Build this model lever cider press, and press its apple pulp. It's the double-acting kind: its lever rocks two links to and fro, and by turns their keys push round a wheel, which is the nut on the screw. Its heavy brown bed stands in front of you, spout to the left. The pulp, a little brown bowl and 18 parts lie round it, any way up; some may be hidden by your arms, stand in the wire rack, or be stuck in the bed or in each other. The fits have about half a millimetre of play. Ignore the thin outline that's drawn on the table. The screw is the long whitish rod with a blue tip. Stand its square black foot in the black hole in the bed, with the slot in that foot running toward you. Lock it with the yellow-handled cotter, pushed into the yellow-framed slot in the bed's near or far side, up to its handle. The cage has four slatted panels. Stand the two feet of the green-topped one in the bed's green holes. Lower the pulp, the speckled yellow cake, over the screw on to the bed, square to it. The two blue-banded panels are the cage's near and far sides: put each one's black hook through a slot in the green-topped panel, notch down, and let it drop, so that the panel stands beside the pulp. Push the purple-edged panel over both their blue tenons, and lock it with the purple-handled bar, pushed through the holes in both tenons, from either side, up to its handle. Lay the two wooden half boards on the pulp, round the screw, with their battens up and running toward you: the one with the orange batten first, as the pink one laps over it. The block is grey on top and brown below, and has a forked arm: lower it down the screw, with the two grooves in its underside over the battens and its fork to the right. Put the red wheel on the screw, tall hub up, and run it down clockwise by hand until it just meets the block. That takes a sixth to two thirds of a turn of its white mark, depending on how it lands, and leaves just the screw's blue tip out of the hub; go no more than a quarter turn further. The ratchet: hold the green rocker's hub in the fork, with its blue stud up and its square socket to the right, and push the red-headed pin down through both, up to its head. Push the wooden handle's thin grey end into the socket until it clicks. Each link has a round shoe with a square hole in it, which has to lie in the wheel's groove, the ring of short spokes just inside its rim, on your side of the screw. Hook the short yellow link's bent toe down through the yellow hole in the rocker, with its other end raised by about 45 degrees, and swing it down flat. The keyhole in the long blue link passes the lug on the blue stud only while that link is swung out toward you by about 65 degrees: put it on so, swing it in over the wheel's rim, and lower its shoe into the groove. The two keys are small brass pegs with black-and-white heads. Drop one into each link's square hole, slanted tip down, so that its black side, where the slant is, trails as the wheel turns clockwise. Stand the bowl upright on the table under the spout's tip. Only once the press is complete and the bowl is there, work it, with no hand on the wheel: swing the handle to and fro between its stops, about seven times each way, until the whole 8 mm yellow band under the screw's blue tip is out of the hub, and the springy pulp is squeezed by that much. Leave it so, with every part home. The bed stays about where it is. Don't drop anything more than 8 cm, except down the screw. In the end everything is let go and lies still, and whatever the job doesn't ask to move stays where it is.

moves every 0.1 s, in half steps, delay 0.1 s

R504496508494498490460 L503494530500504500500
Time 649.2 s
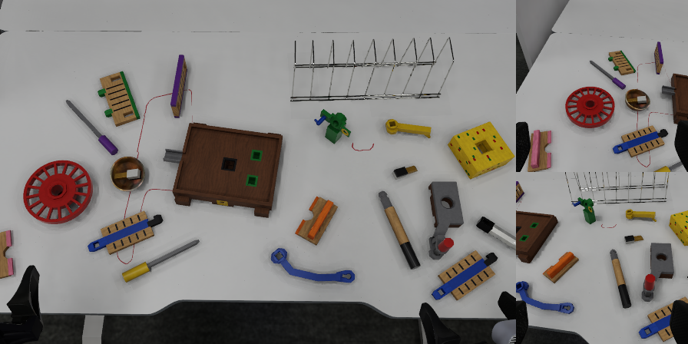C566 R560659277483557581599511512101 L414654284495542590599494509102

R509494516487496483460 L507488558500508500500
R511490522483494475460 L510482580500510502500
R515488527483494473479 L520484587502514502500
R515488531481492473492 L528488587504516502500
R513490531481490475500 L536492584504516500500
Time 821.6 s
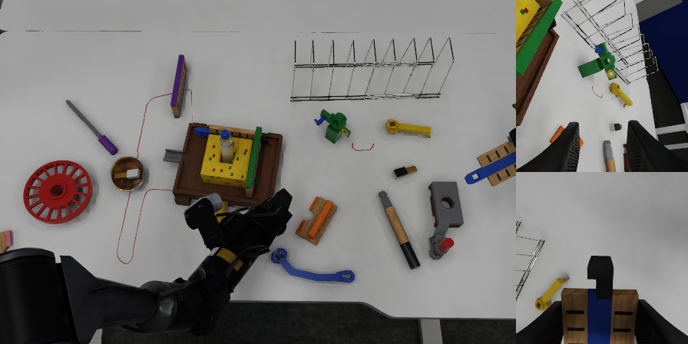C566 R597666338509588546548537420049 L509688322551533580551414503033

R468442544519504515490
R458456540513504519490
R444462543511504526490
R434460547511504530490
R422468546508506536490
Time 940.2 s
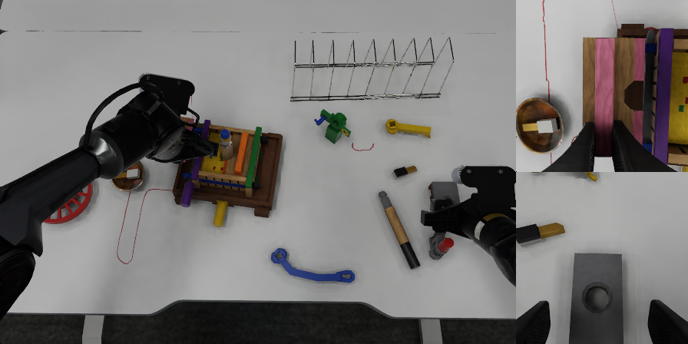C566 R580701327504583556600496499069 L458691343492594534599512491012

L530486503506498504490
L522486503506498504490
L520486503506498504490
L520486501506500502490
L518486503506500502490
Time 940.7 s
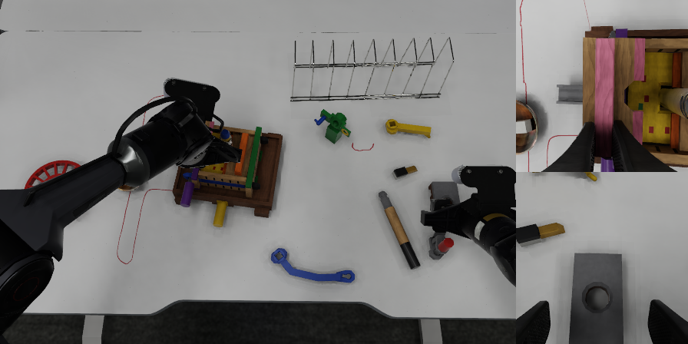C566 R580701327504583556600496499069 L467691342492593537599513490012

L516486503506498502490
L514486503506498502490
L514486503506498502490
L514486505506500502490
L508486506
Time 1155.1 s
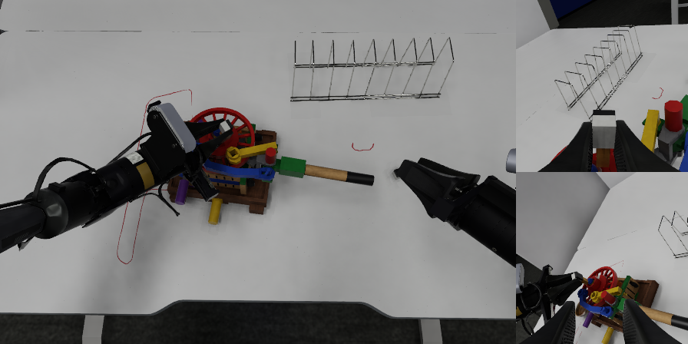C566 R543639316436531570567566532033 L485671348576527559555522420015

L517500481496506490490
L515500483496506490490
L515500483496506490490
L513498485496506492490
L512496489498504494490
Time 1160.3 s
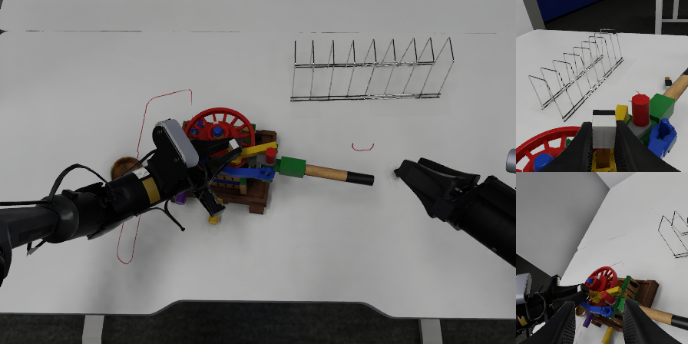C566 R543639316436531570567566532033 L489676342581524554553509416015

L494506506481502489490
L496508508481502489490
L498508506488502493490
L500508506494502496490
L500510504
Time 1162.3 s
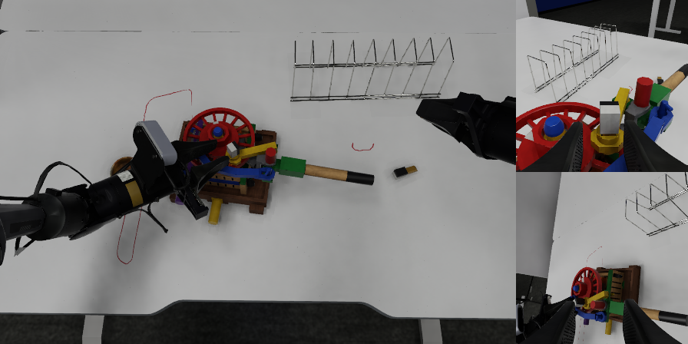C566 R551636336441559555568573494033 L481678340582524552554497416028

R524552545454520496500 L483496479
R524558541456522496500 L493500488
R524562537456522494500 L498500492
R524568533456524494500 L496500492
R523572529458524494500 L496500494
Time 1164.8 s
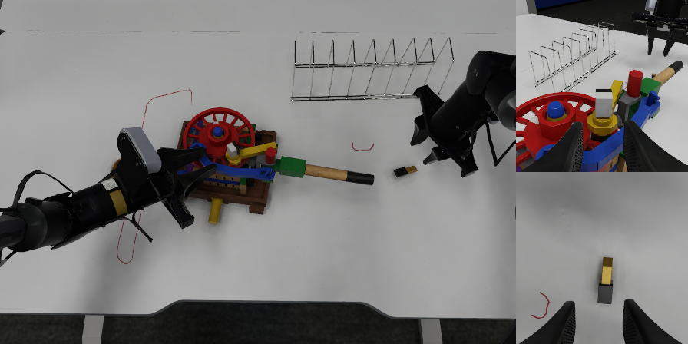C566 R569697351484599496538503408033 L479678337582525551554495416028

R506520500494504492500
R506522500494504490500
R506518500494504492500
R504512502496502494500
R502506502
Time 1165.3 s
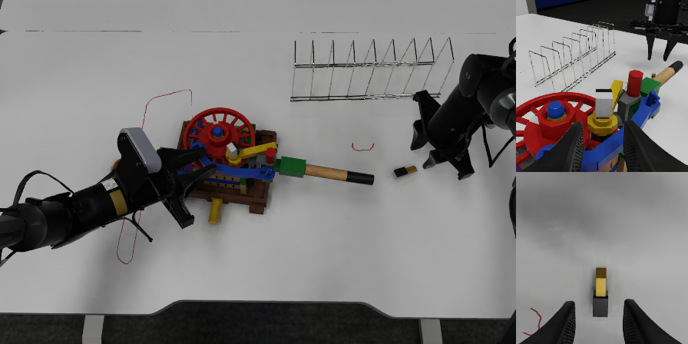C566 R570701350487599493535498406033 L479678337582525551554495416028

R502504500
R502504498
R502504498
hold
hold
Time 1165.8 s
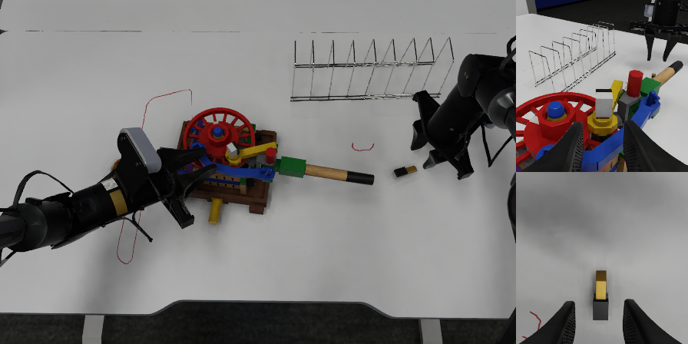C566 R570701350488599492535497406033 L479678337582525551554495416028

hold
hold
hold
R496520498
R492534498
R492538498
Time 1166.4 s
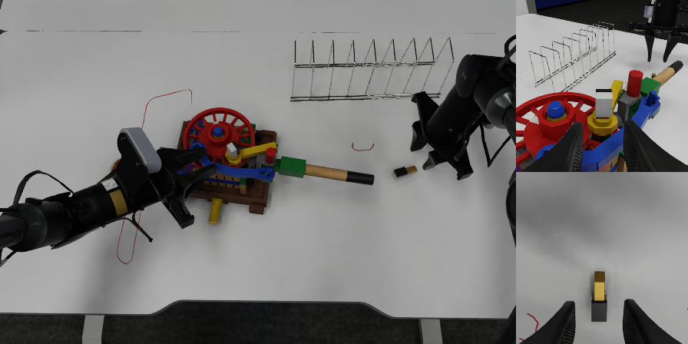C566 R570702350488599491535496407033 L479678337582525551554495416028

R494538500
R496534502
R498530502
R498522502
R498518500
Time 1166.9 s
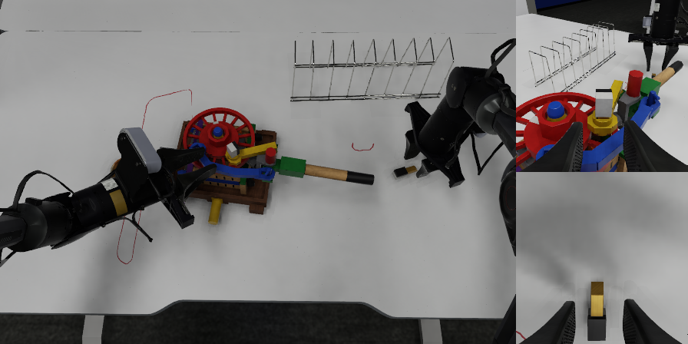C566 R569709349489599490536495407033 L479678337582525551554495416028

R498518500
R498522500
R498524500
R496522500
R498514500
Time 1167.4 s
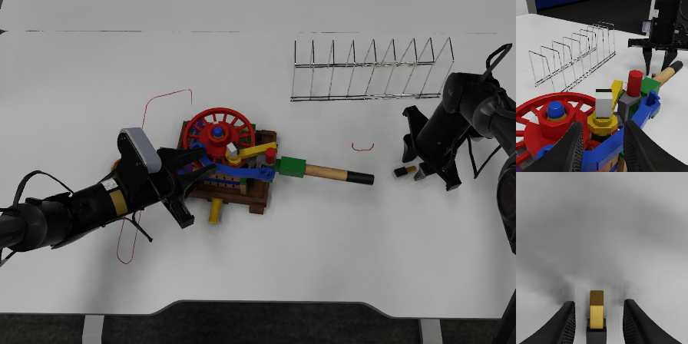C566 R569712349489599490536495407033 L479678337582525551554495416028

R498508502
R498506502
R498506500
R498504502
R498504502
hold
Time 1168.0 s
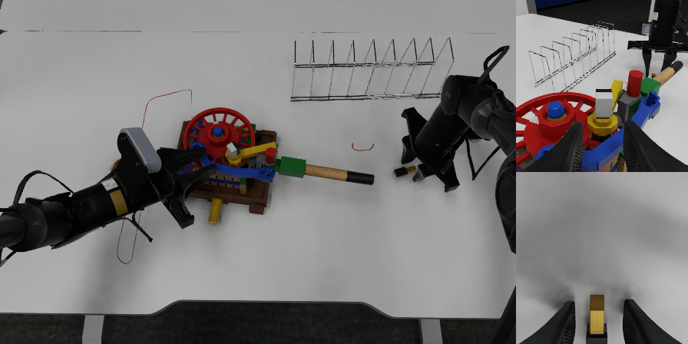C566 R569713349489599491536495407033 L479678337582525551554495416028

hold
hold
hold
hold
R500500500500498500466
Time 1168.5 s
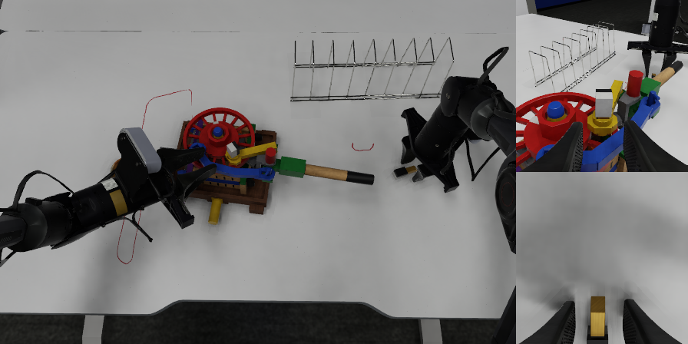C566 R569713349489599491535496407033 L479678337582525551554495416028

R500500500500498500466
R500500498498498500482
R500500500500500500491
R500500500500500500491
R500500500500500500491
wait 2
R500478500
R498454500
R472442505504502508491
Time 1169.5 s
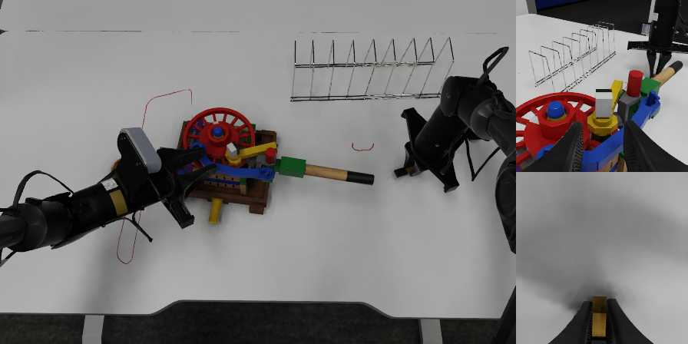C566 R569713349489599491536495407009 L479678337582525551554495416028

R447434512511504516491
R445444515513504515491
R435452515515506519491
R427456515515506521491
R419456518517508523491
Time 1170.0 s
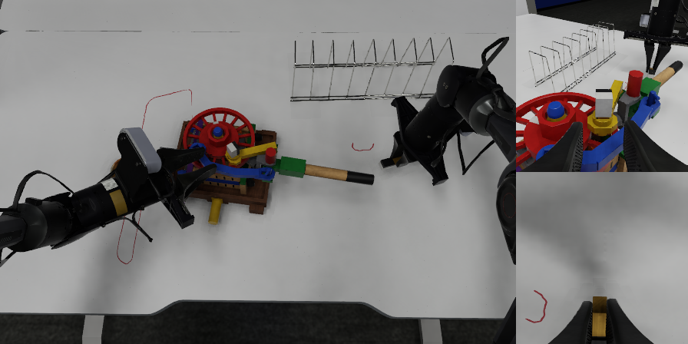C566 R559704351480598495535503406009 L479678337582525551554495416028

R441464515515506517491
R441462513515508519491
R435458513515510521491
R423452514517510525491
R441460513513508517491
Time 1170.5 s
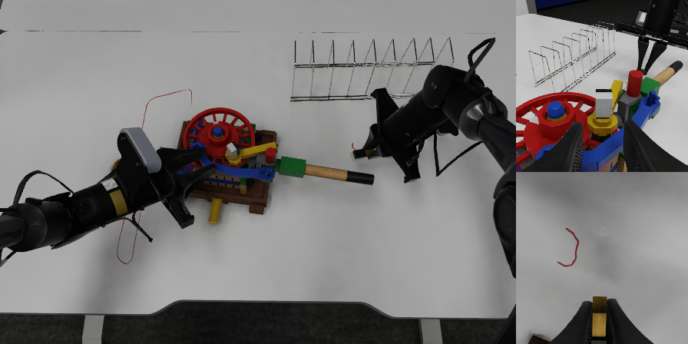C566 R543698353465594505529516406009 L479678337582525551554495416028

R440456511513510519491
R436450509513512521491
R426442509515514525491
R444454509513510519491
R444452507513510521491
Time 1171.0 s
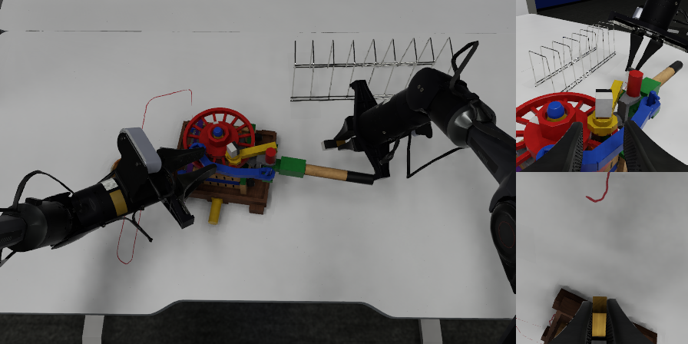C566 R531692353455588513522525406009 L479678337582525551554495416028

R440446505513512523491
R430436505513514527491
R448448506511510522491
R450446502511512522491
R444440501511514526491
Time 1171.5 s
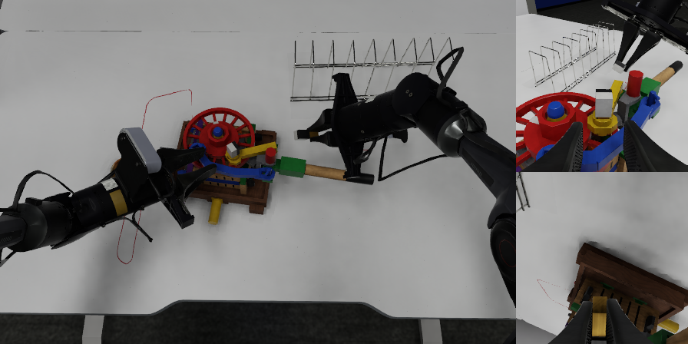C566 R519684353444580521511532406009 L479678337582525551554495416028

R438432499511516528491
R434424495509518532491
R436422493508520534491
R444428493507518530491
R448426490505520532491
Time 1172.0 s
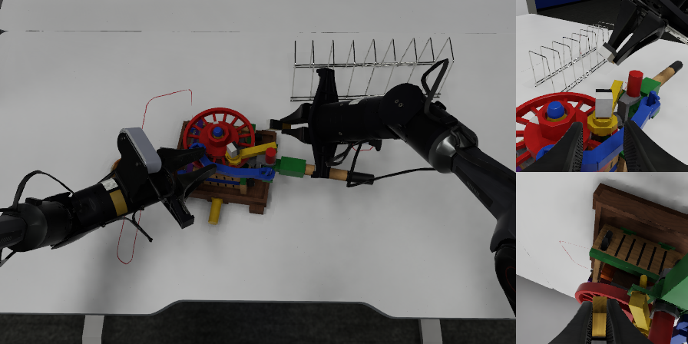C566 R507674352433568530495537407009 L479678337582525551554495416028

R447422486504522534491
R457430488503520530491
R459426484499522532491
R459422480498524536491
R471438485497520528491
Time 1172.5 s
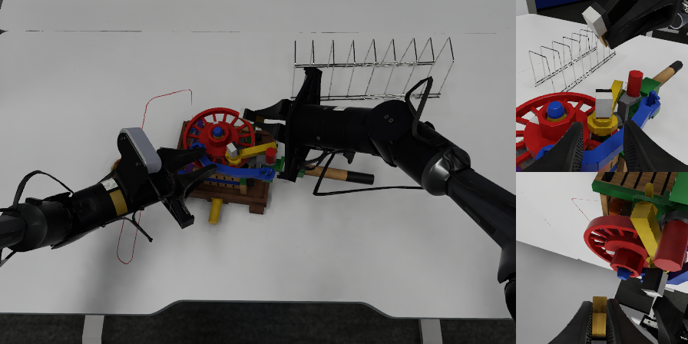C566 R497662348426554540476534409009 L479678337582525551554495416028

R475438479495520530491
R475434473493524532491
R483446481495518524491
R492460490499510516491
R502474500500506508491 L500470498506498498500
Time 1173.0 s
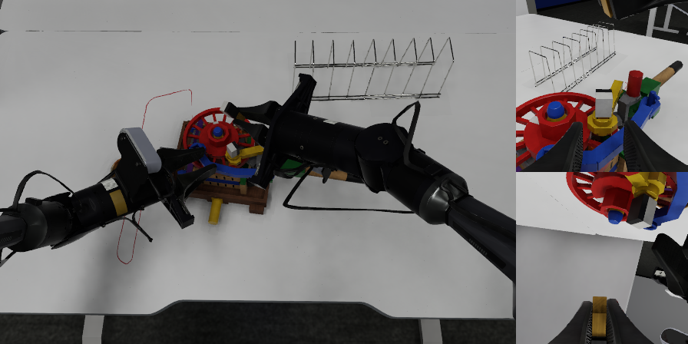C566 R491653344423542548459524412009 L479678337582525551554495416028

R504480502502504504491 L502438496512496495500
R506482502 L500420496514492493500
R506482502 L502418496512490493500
R504484500 L502420498508488492500
R502490500 L502420500504488490500
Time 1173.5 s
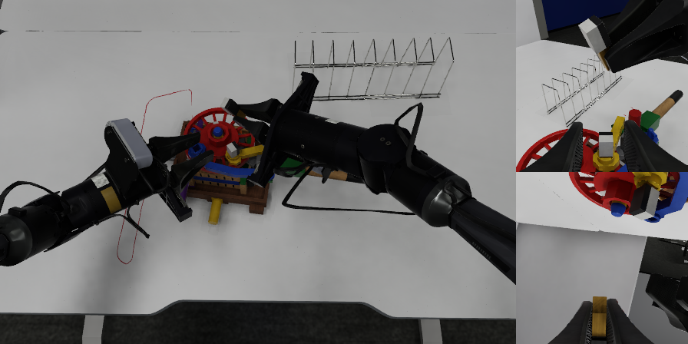C566 R491652344423541549457524413009 L479663337581516556557501418028

R500496500 L500418502501486486500
L500412504499484484500
L502410504497484482500
L502440506495488488500
L500444504487488483500
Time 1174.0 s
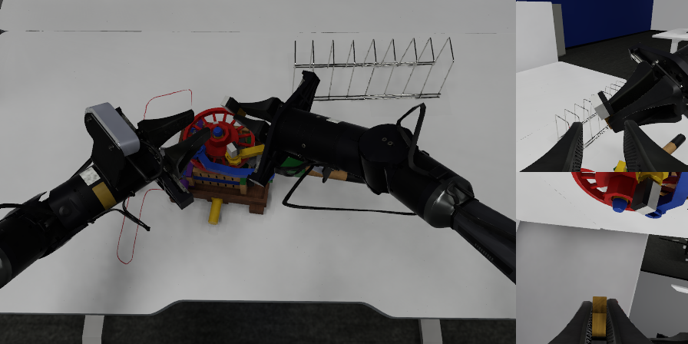C566 R491651344423540550457524413009 L479646336577506564564497423028

L502442504481486477500
L502452504483488481500
L502468504477488481500
L504482504469486479500
L506498504461486480500
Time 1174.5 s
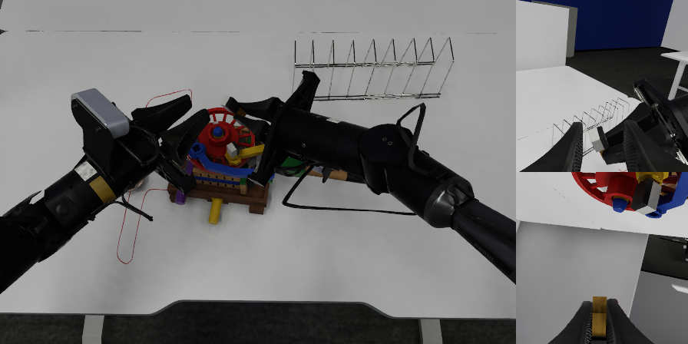C566 R491651344423540550456524413009 L480638336572504569569480430028

L508512504459486482500
L506524504465490488500
L506526504474492493500
L506522506482496497500
L506520506486496499500
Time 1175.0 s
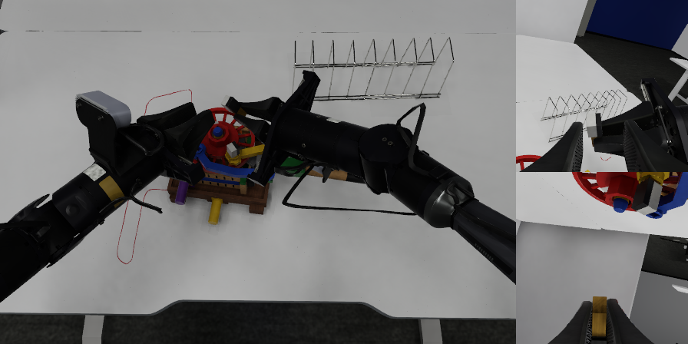C566 R491651344423540550456524413009 L481641335567514573571459443028

L506520506486498501500
L508522504488498503500
L508522506488498501500
L508520504490500502500
L506514504492500502500
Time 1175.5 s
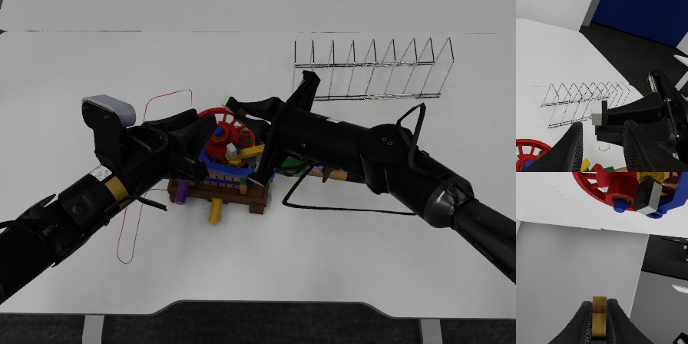C566 R491651344423540550456524413009 L482645335566519573571453448028

L506510504
L506506504
L506504504
L506502504
L506502504
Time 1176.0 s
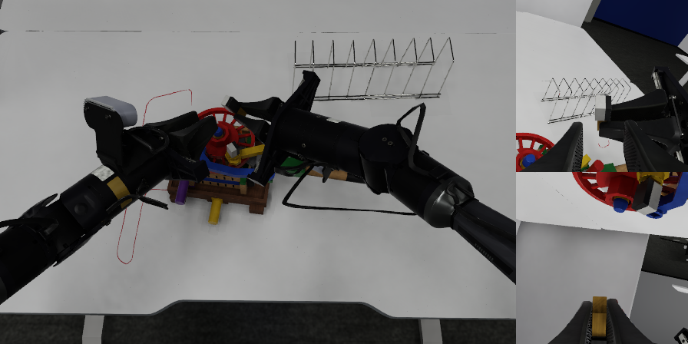C566 R491651344423540550456524413009 L482646335565520573571451449028

L504502502
hold
hold
hold
hold
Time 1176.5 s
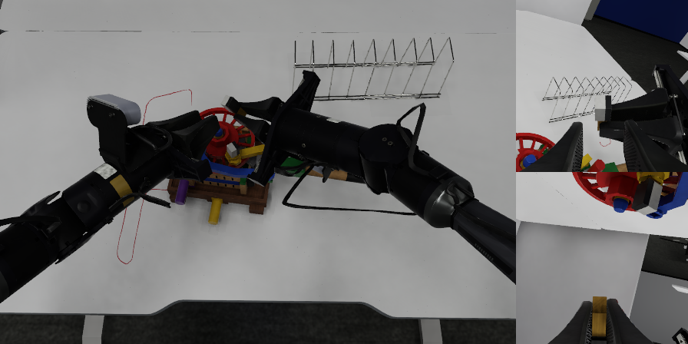C566 R491651344423540550456524413009 L482647335566522572572453449028

hold
L511502514502498500500
L521506523
L519504523
L515500521
L517496519
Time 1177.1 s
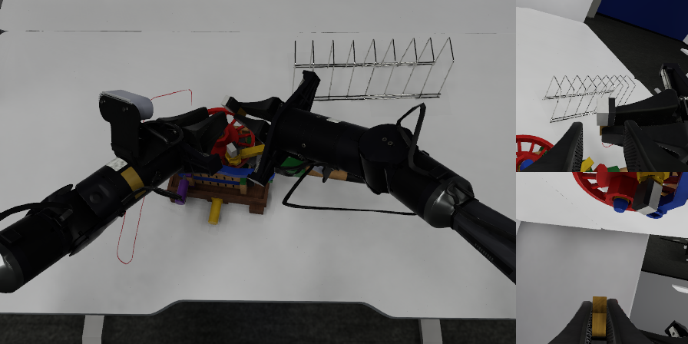C566 R491651344423540550456524413009 L485649339565523573573453450028

L517494517
L515494515
L513492513
L513492513
L513492513
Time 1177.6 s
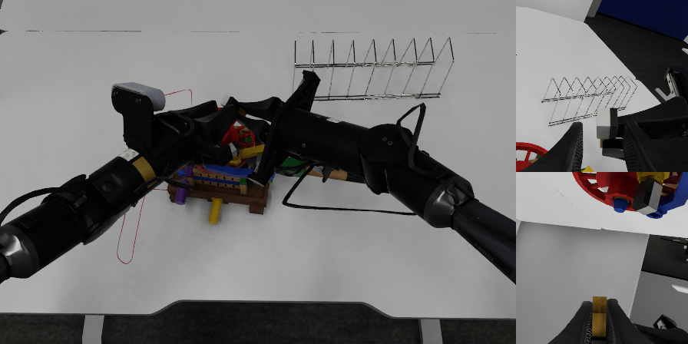C566 R491651344423540550456524413009 L488650341565523573573453450028

L513494513506500496500
L508492510
L504492506
L502490502
L502490502
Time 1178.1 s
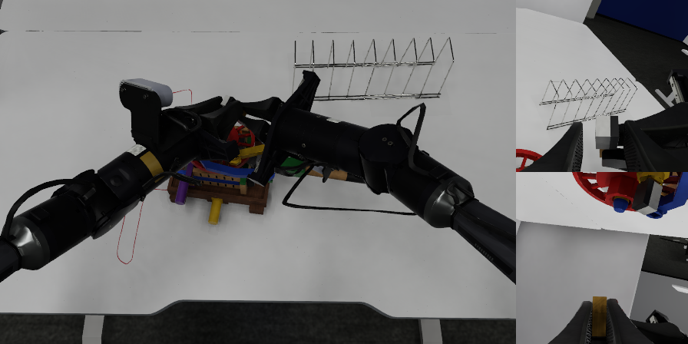C566 R491651344423540550456524413009 L489650343565523573573453450028

L502490502
L500490502
L500490500
L500494500
hold
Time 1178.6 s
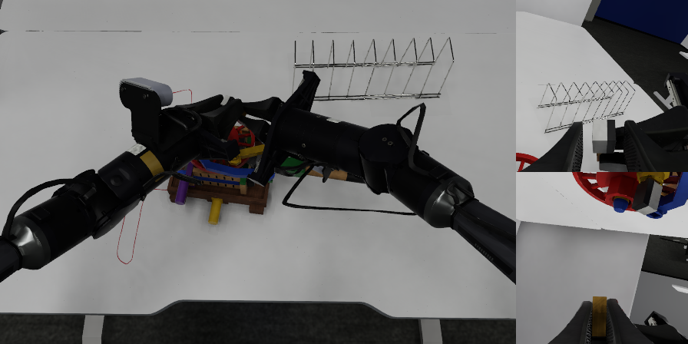C566 R491651344423540550456524413009 L490650344565521573572453449028

hold
L500498500500500500472
L500498500500500500472
L500498500500500500486
L500500500500500500486
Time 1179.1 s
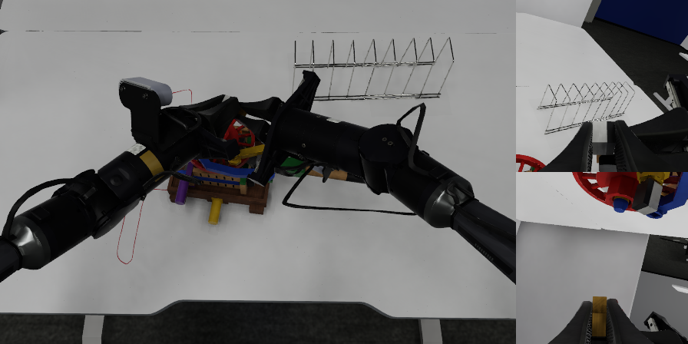C566 R491651344423540550456524413009 L490649344565521573572453449015

L500500500500500500486
hold
hold
hold
hold
hold
hold
R500500500500500500514
R500500500500500500513
R500500500500500500509
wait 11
R521488487
R541478476
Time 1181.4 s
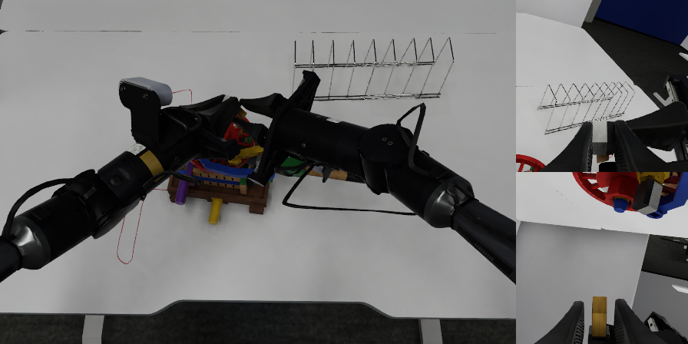C566 R492651344423540550456524413021 L490649344565521573572453449015

R559472467504500496500
R568472465510496492500
R573478473521492483500
R575486481529488477500
R573492487535486470500 L486510511508504510490
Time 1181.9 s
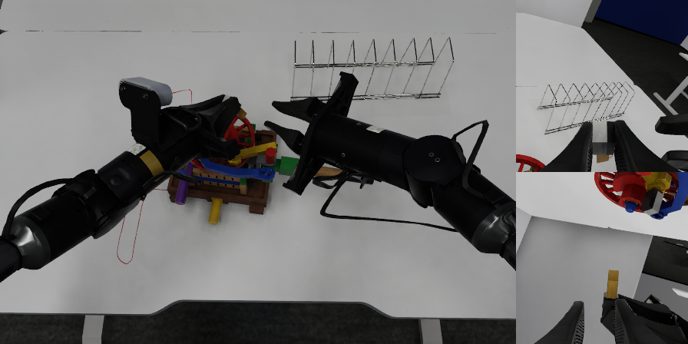C566 R506644339425539553459535416021 L490649344565521573572453449015

R569496487539486468500 L475520519517508521490
R565498485538486466500 L465532524523512527490
R563498483538484464500 L463546520523514531490
R561498481536484464500 L460558512519518531490
R561502477536486464500 L460564504518520533490
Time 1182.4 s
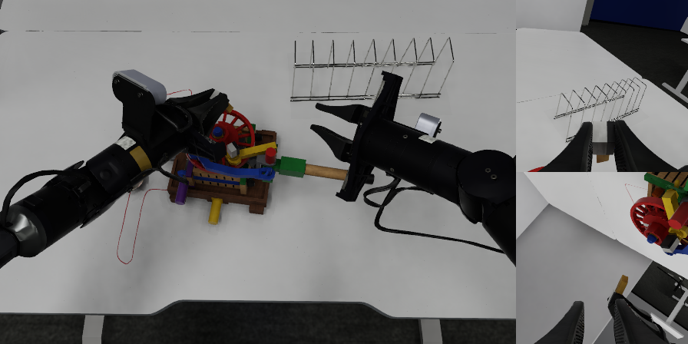C566 R520641337430540559476564427021 L483653349568520571573473438015

R559504475534486462500 L460570494513524531490
R557506475534486462500 L461574486511528532490
R553506474534486460500 L461580474507532530490
R551508472532486460500 L460584464503534528490
R531508479521488471500 L473562469501524518490
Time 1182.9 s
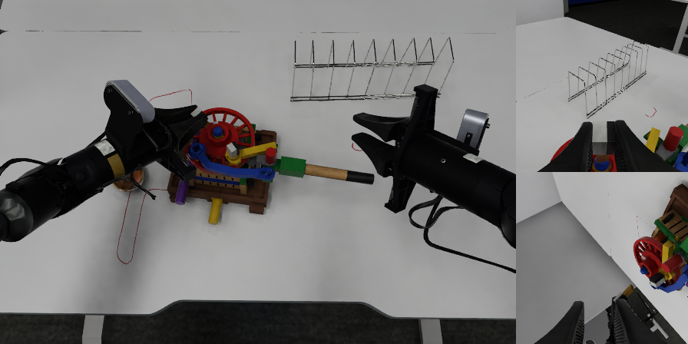C566 R531641333435542563497582443021 L475665348574528561565492424015

R531510479521488471500 L485538481498512510490
R535512474525488467500 L492520490496504504490
R541514470528486461500 L494512494
R541514468528486459500 L496512494
R538516466528486457500 L494512496
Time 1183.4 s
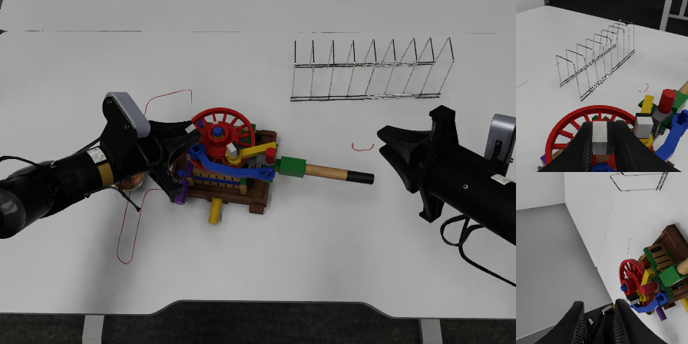C566 R540642327441544568521589461021 L473669345577532554558497419015

R538518466528486457500 L496510496
R534520464526486457500 L498508496
R532520464526486455500 L498506498
R528522465524486455500
R529522467522486455500
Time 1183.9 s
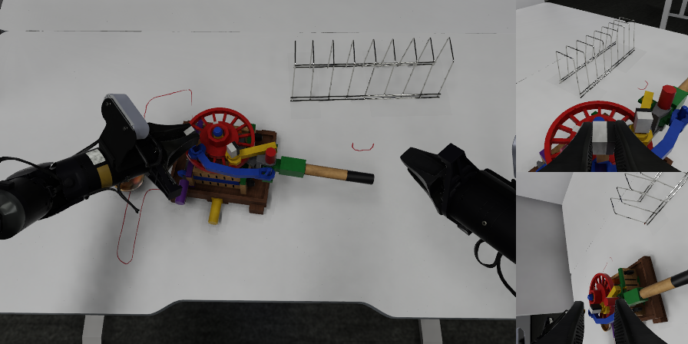C566 R547644321448546572547586479021 L472670344577533554559496419015

R517518477515488467500
R513518477513488469500
R513518477511490471500
R513518477511490471500
R507516484507492480500
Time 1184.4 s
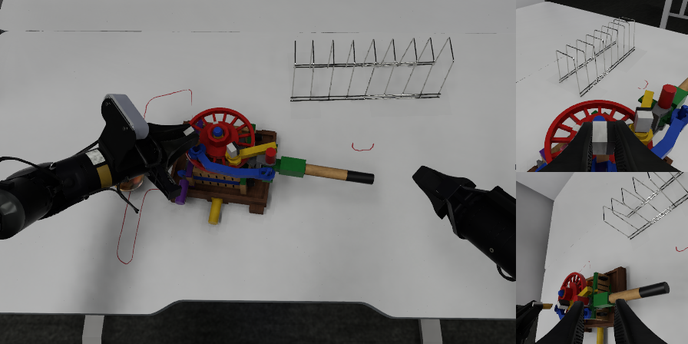C566 R551647316455548575567574493021 L472671344577533554559496419015

R505514486505494482500
R505516486505494482500
R509516486507494480500
R509516484507492480500
R507514484507492480500
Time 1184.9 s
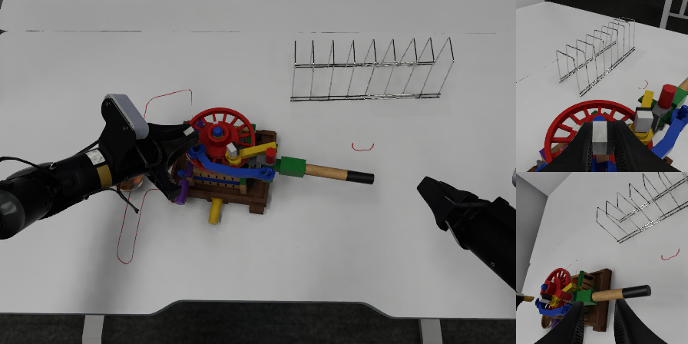C566 R553649314459549577576565499021 L472671344577533554559496419015

R501512488503494488500
R500508492500496494500
R498506496
R498506496
R498506496
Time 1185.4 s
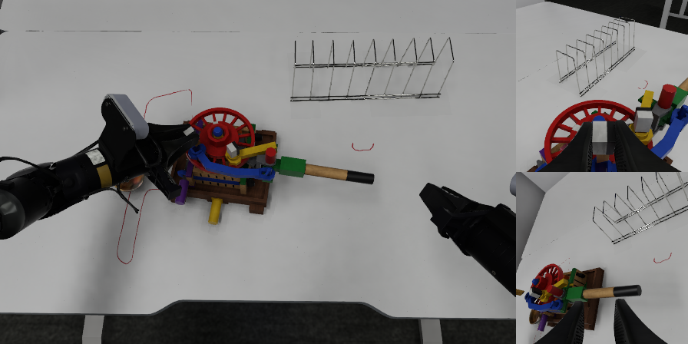C566 R553650312460549577579561502021 L472671344577533554559496419015

R498504496
R498504496
hold
hold
hold
hold
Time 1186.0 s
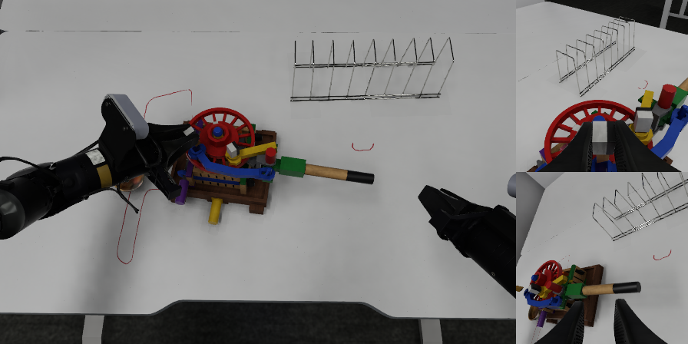C566 R553651312459550576579561502021 L472671344577533554559496419015

L500502498
L498506496502498500490
L498508496
L498510500
L500504502
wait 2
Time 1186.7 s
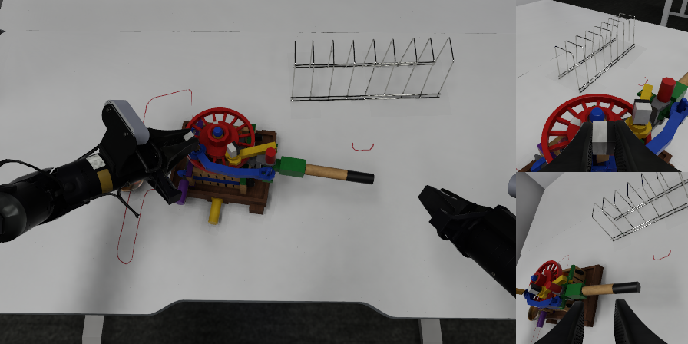C566 R553651312459550576579561502021 L472673343577533555559496419015

hold
hold
hold
hold
hold
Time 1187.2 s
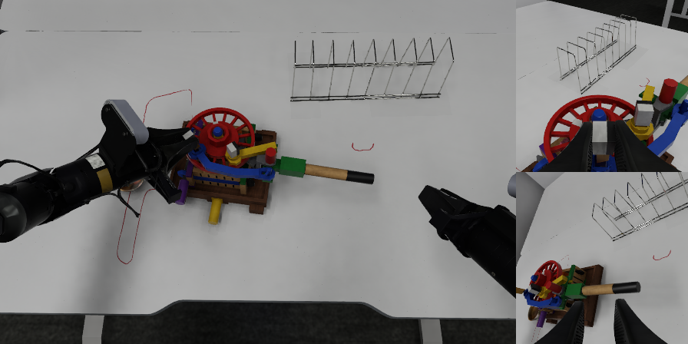C566 R553651312459550576579561502021 L472672344577533555560496420015

hold
L500502500
L502504500
L502506500
L500506500
L502504500
